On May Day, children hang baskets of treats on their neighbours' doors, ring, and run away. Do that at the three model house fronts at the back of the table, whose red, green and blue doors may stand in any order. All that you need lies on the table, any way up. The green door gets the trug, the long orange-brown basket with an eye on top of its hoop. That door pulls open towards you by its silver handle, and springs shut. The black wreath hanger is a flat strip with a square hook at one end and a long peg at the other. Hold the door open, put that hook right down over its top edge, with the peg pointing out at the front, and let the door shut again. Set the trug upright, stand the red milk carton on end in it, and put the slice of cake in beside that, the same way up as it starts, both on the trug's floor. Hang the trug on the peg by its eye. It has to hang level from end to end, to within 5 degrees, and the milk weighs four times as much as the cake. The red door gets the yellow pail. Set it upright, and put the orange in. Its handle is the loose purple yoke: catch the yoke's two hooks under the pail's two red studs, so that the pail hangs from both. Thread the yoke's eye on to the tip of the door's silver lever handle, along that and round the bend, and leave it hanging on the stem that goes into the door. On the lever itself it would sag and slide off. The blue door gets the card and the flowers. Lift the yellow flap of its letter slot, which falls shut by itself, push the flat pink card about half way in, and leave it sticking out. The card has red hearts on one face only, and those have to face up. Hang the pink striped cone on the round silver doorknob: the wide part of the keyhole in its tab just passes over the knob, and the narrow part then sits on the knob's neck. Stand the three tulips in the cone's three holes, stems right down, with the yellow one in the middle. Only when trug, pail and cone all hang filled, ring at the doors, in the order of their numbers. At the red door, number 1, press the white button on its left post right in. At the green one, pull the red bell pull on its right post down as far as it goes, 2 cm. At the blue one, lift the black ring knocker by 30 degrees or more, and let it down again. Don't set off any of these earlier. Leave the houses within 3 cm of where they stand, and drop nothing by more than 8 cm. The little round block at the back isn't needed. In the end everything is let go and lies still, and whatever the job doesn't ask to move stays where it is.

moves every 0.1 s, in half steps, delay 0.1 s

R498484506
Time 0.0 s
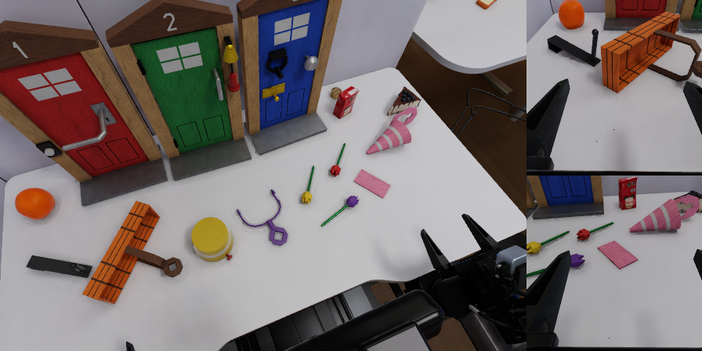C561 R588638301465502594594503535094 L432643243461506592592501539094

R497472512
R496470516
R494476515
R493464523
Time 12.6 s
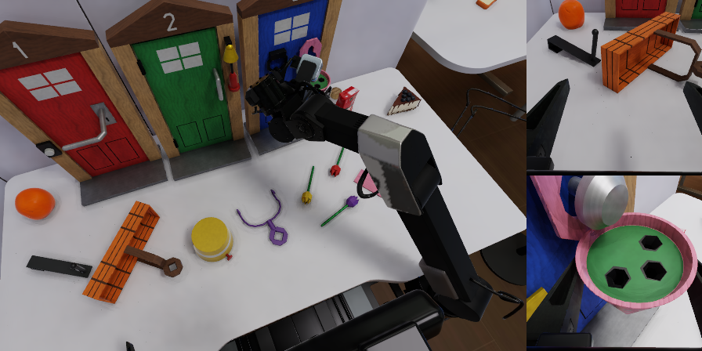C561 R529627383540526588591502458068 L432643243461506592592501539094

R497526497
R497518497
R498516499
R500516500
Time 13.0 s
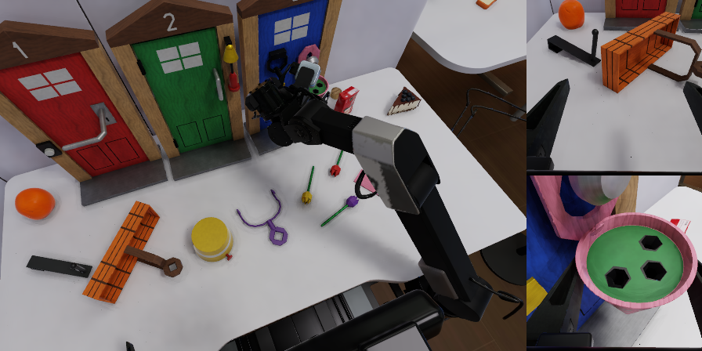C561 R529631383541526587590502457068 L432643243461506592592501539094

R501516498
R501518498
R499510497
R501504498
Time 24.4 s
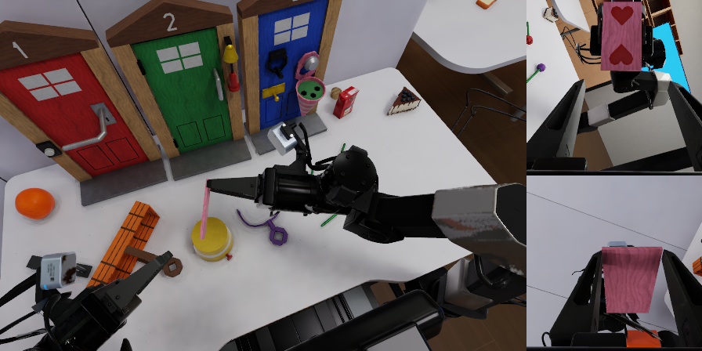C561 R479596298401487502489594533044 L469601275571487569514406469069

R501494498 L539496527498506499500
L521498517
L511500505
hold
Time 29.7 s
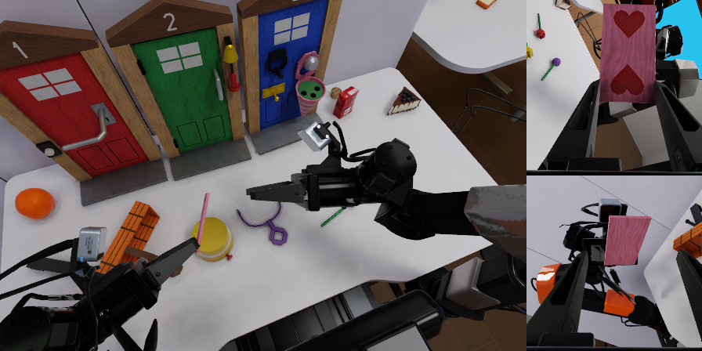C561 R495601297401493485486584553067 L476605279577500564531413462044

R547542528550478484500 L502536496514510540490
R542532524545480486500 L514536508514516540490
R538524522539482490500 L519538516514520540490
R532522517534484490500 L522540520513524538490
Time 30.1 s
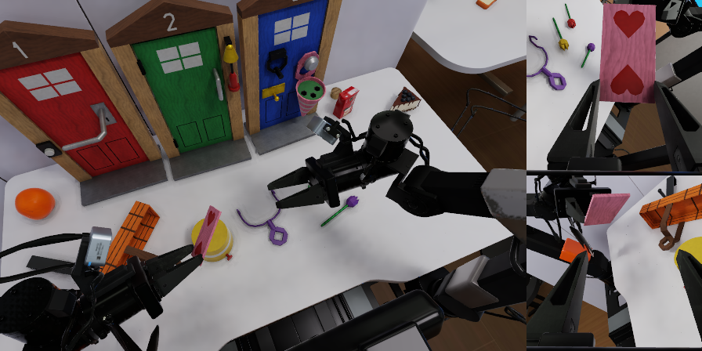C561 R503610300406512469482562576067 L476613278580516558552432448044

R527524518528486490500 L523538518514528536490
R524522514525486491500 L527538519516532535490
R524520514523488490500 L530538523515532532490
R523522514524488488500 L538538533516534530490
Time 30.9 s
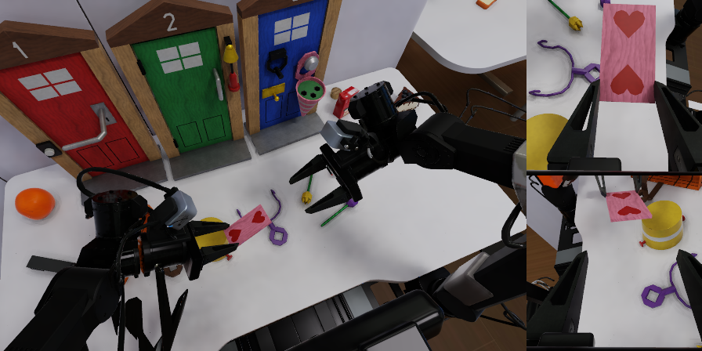C561 R515618304417538459467525591067 L488628290585543531544474414044

R491536496513492490500 L531514525508516507490
R476530486507494494500 L517506511505508504490
R470524479 L507500503
R479516483 L503498499
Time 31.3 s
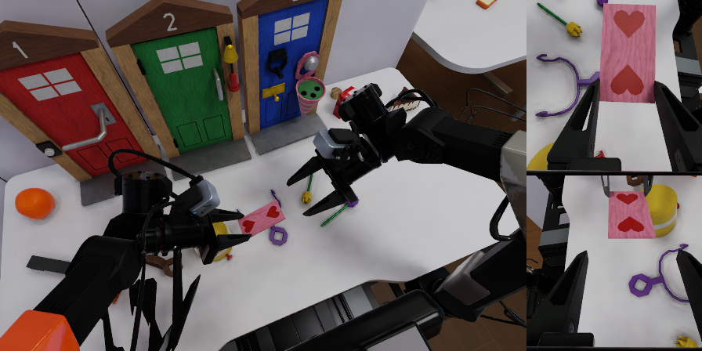C561 R512623303420545460465518592067 L493630295585546526538480410044

R493510491
R499506497
R498504499
R499504497
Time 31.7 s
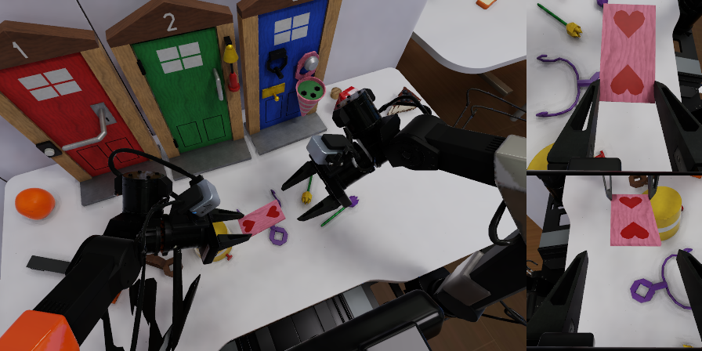C561 R511624302420545460464518592067 L493630295585546525538480410044

R499506497
R499504497
hold
hold
hold
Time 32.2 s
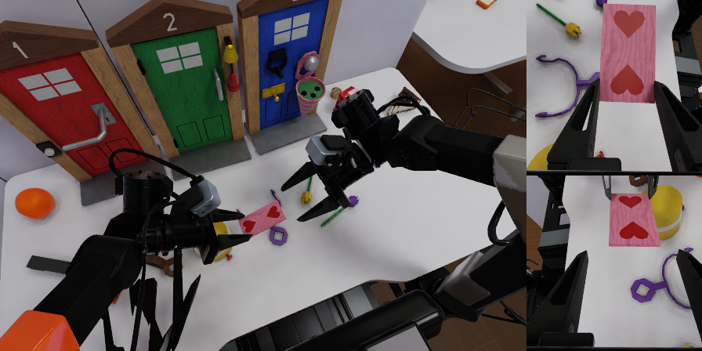C561 R511624302420545460464519591067 L493630295585546525538480410044

hold
R490512498497500501500
R483520495496500500500
R483522493
R485518494
R485514494
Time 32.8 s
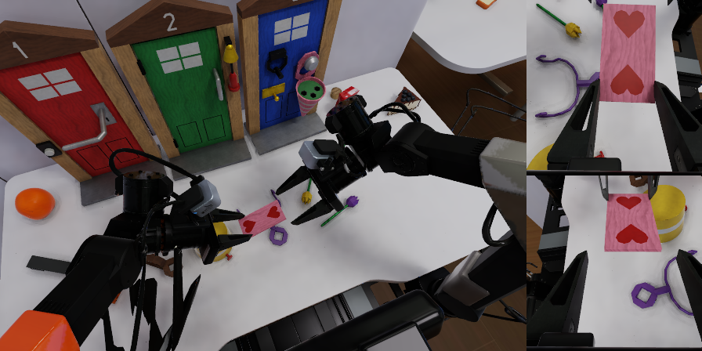C561 R508627301420544459464520591067 L493630295585546525538480410044

R486512492498498499500
R491508494
R491506496
R489506495
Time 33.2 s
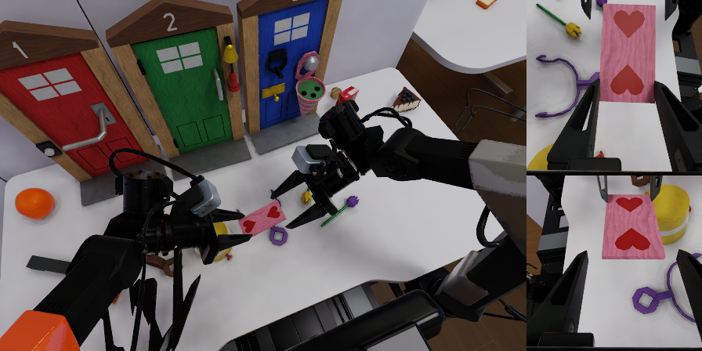C561 R506629300421544458464521591067 L493630295585546525538480410044

R488508493
R491508494
R495504496500500500460
R498502499500500500460
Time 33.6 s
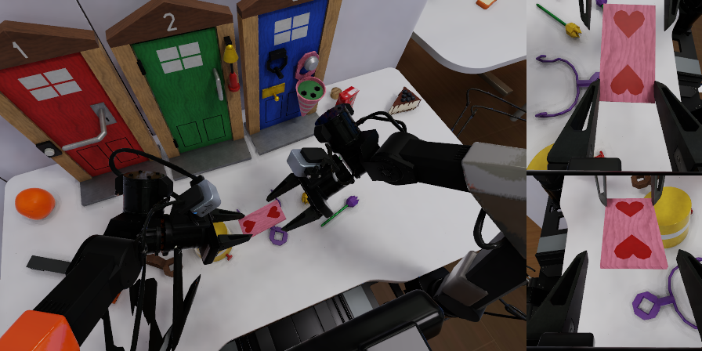C561 R504630299421544458464521591060 L493630295585546525538480410044

R500500500499500502460
R500500500499500502460
R500500500500500500460
R500500500500500500460
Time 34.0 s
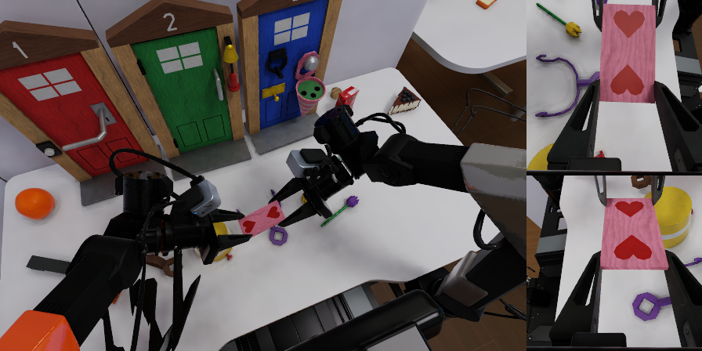C561 R504630299421544458464521591044 L493630295585546525538480410044

R500498500
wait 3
L500500500500500500520
L500500500500500500520
L500500500500500500517
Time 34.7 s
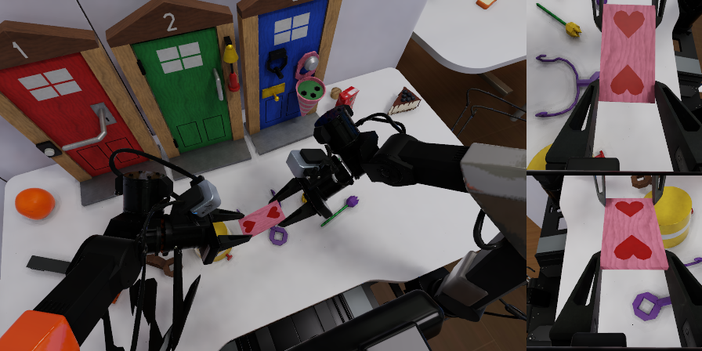C561 R504630299421544458464521591044 L493630295585546525538480410053

hold
hold
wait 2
L479486494
L456472486
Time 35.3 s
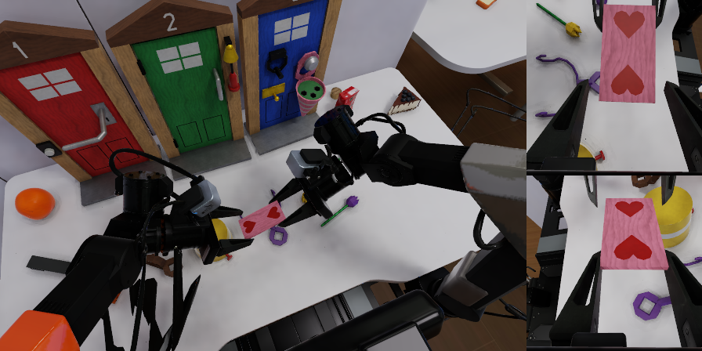C561 R504630299421544458464522591044 L493630294585546525537480409062

L444468488
L450468490
L470480494
L488490497
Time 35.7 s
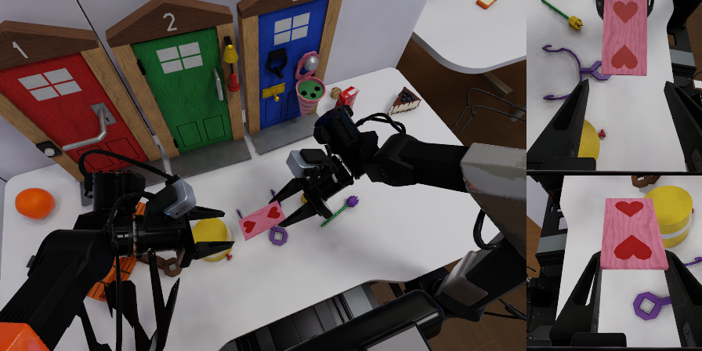C561 R504630299421544458464522591044 L484625292585546525538479410062

L498496499
hold
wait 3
R502500520501512498490 L483496495503490503500
R504498538502524494490 L466494493503480508500
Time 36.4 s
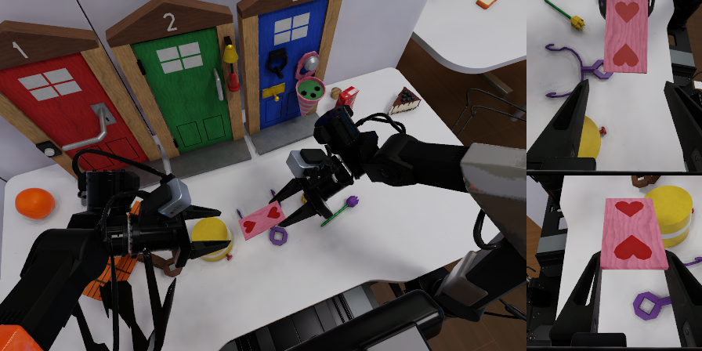C561 R504630300421544459465522591044 L483625292585546526538480410062

R506496565506542491490 L440484484505464515500
R509494579508554490490 L421476481507456520500
R509490590510560491490 L405468474512448524500
R509488594510562491490 L397466471511442526500
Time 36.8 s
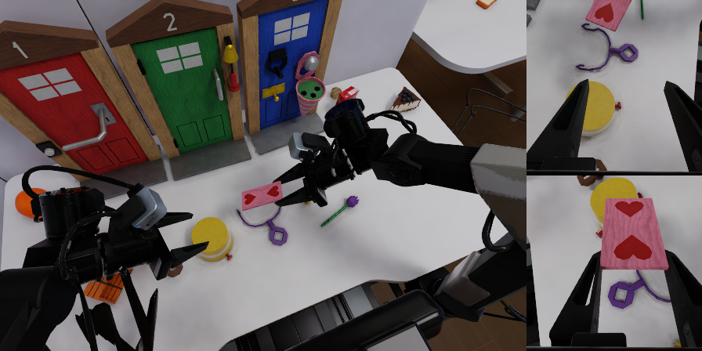C561 R504632313416552486497521598044 L471621290569554547561490422062

R506492595511560489490 L395466466510440528500
R508498592508560486490 L394464468511440526500
R505498593508562486490 L394462470513440527500
R504504592506562485490 L391460471515438528500
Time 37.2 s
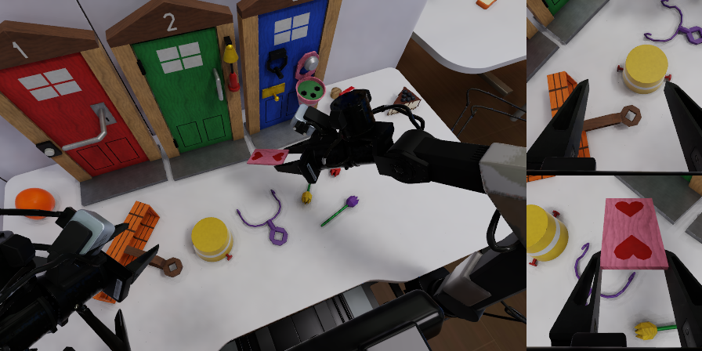C561 R508631336427560532549512587044 L446613284526560576590514458062

R501506589506558485490 L397464471513442527500
R500508591506558485490 L404468472510446523500
R498510579503552486490 L419474476508454518500
R496512568503544488490 L430476480508460516500
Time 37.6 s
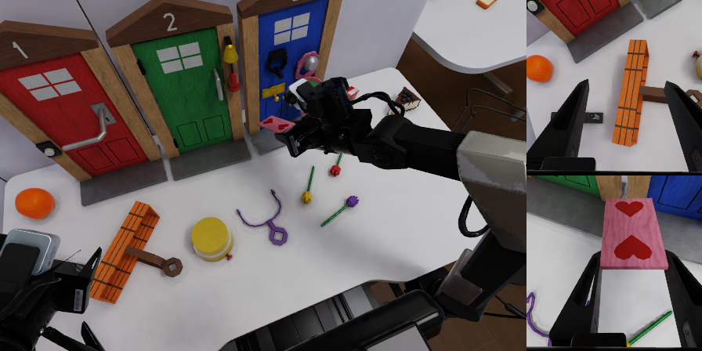C561 R509630352450563559578504562044 L429608279489557582595530491062

R495512550502532490490 L448482485507470514500
R495512539501522492490 L461488489504478510500
R494510519500510496490 L481496494503488503500
R495506507 L494498500
